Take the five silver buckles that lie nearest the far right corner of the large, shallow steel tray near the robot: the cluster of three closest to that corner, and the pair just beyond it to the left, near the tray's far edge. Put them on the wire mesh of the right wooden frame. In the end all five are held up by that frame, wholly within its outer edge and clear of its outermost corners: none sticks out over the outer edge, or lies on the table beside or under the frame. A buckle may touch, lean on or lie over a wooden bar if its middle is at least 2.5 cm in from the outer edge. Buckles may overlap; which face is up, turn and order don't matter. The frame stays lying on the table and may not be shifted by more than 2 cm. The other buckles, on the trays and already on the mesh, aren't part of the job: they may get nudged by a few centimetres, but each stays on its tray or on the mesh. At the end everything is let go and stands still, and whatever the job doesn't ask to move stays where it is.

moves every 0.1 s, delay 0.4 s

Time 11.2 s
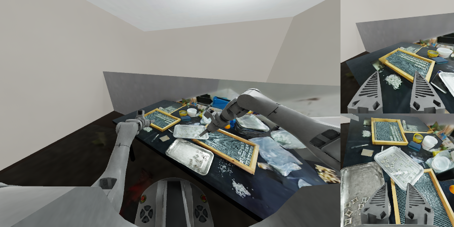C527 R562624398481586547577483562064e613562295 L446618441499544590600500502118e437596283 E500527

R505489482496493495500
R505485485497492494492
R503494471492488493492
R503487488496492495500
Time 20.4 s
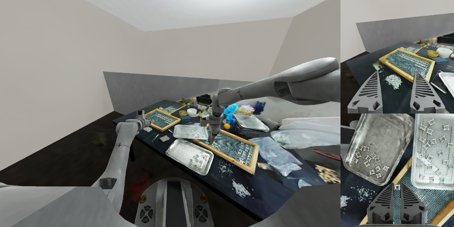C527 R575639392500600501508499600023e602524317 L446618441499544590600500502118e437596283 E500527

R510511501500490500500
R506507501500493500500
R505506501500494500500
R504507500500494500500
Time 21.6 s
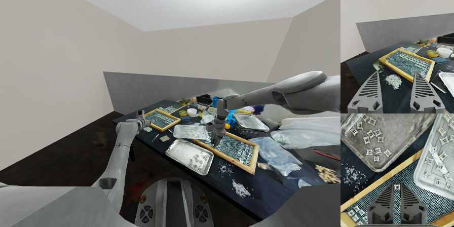C527 R584648395499600501480499598023e602531317 L446618441499544590600500502118e437596283 E500527

hold
hold
hold
hold
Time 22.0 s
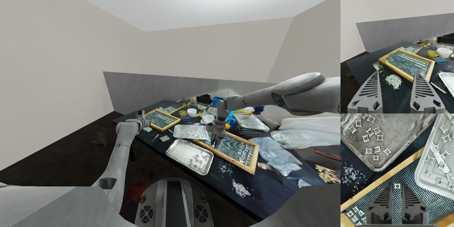C527 R585649395499600501480499598034e602532317 L446618441499544590600500502118e437596283 E500527

R497489498500497500500
R494479497500494500500
R482471492500489500495
R470470486500485500495
R465480485501485500500
R468490485501487500500
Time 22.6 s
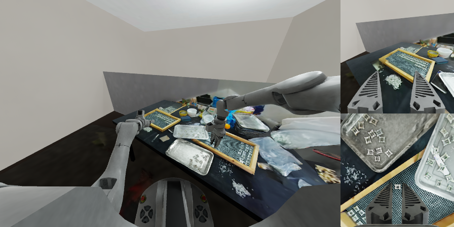C527 R583647394499600501477499597034e603530316 L446618441499544590600500502118e437596283 E500527

R472496486501489500500
R476502489501489500500
R480506491500489500500
R483508492500489500500
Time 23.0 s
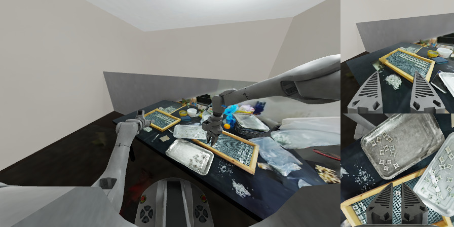C527 R571638388499600500458499591030e604522316 L446618441499544590600500502118e437596283 E500527

R488510494500489500500
R492511494500489500500
R494510496500490500500
R496507497500494500500
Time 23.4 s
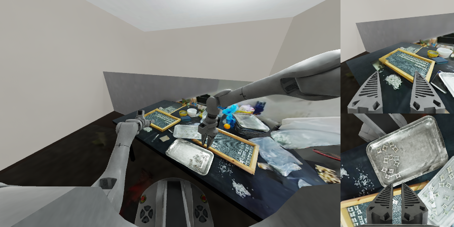C527 R562639383499600501444499583030e604520316 L446618441499544590600500502118e437596283 E500527

R498506498500494500500
R499506499500493500500
R499507498500493500500
R499506499500495500500
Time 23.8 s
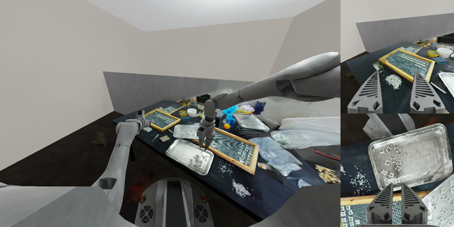C527 R558643381499600501433499574030e602521317 L446618441499544590600500502118e437596283 E500527

R500506499
R500506500
R500504500
R501502500
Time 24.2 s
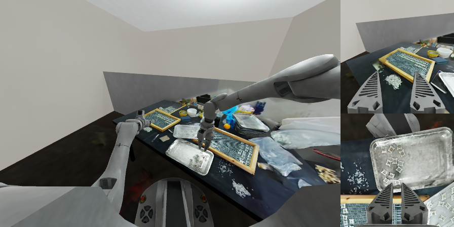C527 R558645381499600501426499568030e602522317 L446618441499544590600500502118e437596283 E500527

hold
hold
hold
hold
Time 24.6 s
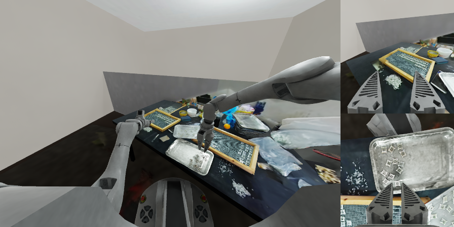C527 R557646381499600501425499567030e601523318 L446618441499544590600500502118e437596283 E500527

R501504501500498500500
R501506501500495500500
R500506499499496499500
R499505499
R499505499500499500500
R499504499
R500503499
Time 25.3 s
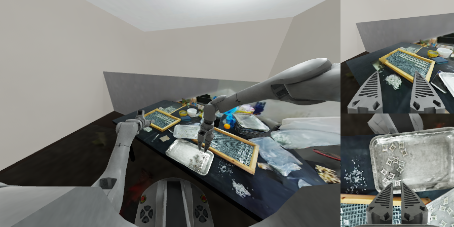C527 R558648381499600501423499563030e601524318 L446618441499544590600500502118e437596283 E500527

R500503499
R500502500
R501502500
hold
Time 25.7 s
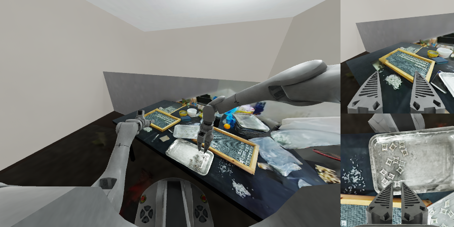C527 R557650381499600501422499563030e600525319 L446618441499544590600500502118e437596283 E500527

R500501500500499500495
R500501500500500500495
R500501500500500500490
R500500500500500500490
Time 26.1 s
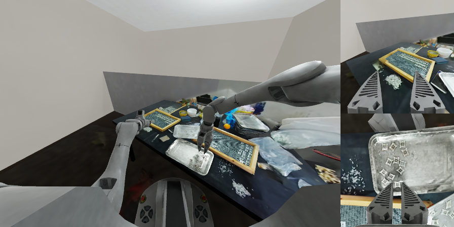C527 R557650381499600501422499563030e600525319 L446618441499544590600500502118e437596283 E500527

R499500501500500500490
R499500500500500500491
R499500500500500500495
R499500500500500500495
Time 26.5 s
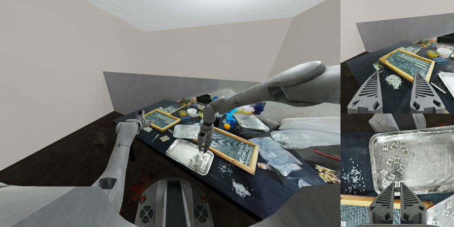C527 R558650381499600501422499562020e600525319 L446618441499544590600500502118e437596283 E500527

R502491501500501500495
R505482501500503500505
R521475506500511500500
R535474510500518500500
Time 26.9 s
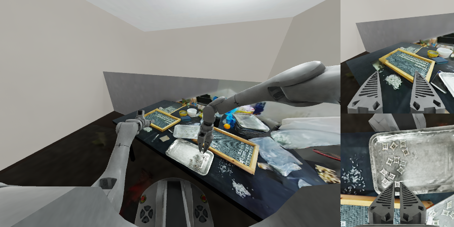C527 R558650381500600501422499562017e600525318 L446618441499544590600500502118e437596283 E500527

R540481512501518500500
R538489511501516500500
R533494508500514500500
R533498508500515500500
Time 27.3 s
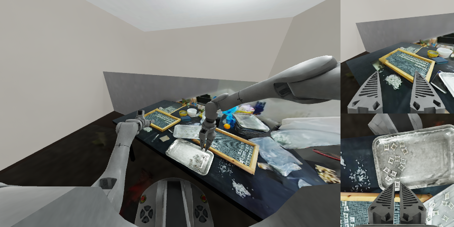C527 R562644382499600500428500570017e603522317 L446618441499544590600500502118e437596283 E500527

R534502508500516500500
R530505505500513500500
R524508503499514500500
R520509502499515500500
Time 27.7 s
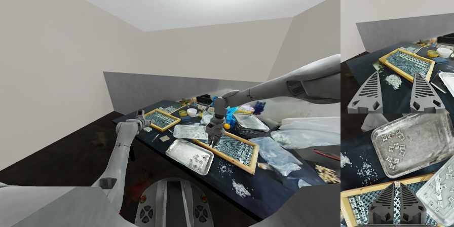C527 R578640387499600501447499585017e608522313 L446618441499544590600500502118e437596283 E500527

R516508502500513500500
R510507502500514500500
R507507503500514500500
R505507502500512500500
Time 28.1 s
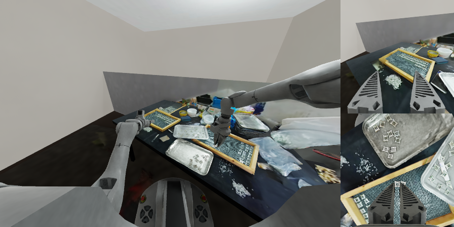C527 R588642389500600501463499593017e609524312 L446618441499544590600500502118e437596283 E500527

R502504501500507500500
R501503501500507500500
R500504502500509501500
R500505502500509501500
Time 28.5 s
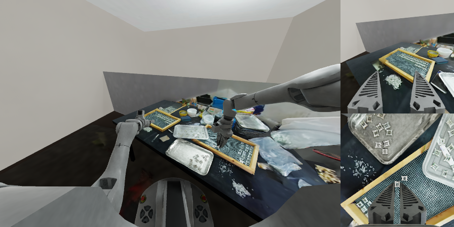C527 R593646389500600501483499599017e609527312 L446618441499544590600500502118e437596283 E500527

R500505501500505500500
R499505501
R498502501500501501514
R498500501500501501514
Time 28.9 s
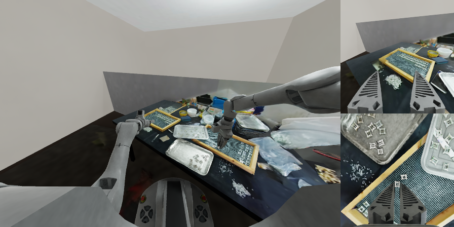C527 R594647390500600501493499600017e608528312 L446618441499544590600500502118e437596283 E500527

R498499501500500501509
R498499501
R497499501
R497499500
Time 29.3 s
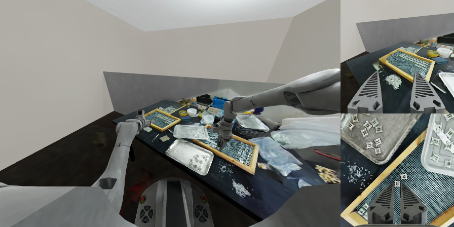C527 R594649390500600501496500600025e608529313 L446618441499544590600500502118e437596283 E500527

R498499499
hold
hold
R498493500501504500500
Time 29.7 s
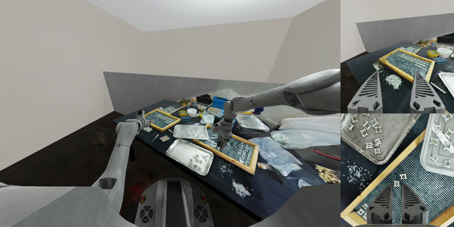C527 R594649390500600501496499600030e608530313 L446618441499544590600500502118e437596283 E500527

R496486499501507500500
R487481497501513499495
R478479494500518499495
R473482491500519499500
